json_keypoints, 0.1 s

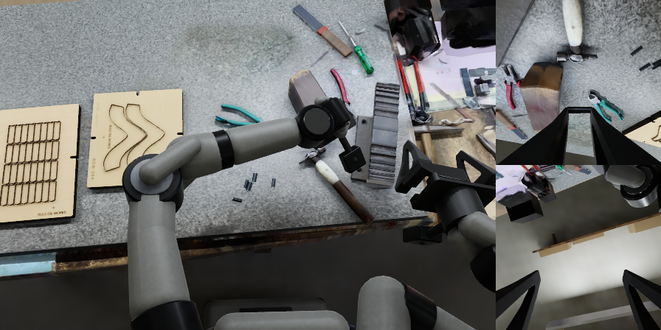R 277 -241 428, 93 1 -36, 9 96 28, 89. L 450 -111 150, 21 12 -97, -52 85 -1, 23. Camera 8 39 1068, 37 1 -93, -2 -100 -2
{"right": {"points": [165.3, -242.4, 471.1, 272.2, -292.7, 412.8, 282.2, -188.5, 443.0]}, "left": {"points": [424.5, -125.2, 266.1, 438.5, -93.0, 149.4, 460.7, -129.3, 149.8]}}

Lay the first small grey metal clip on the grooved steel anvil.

{"left": {"points": [423.1, -151.2, 277.1, 448.9, -128.1, 161.7, 458.5, -145.6, 162.1]}}
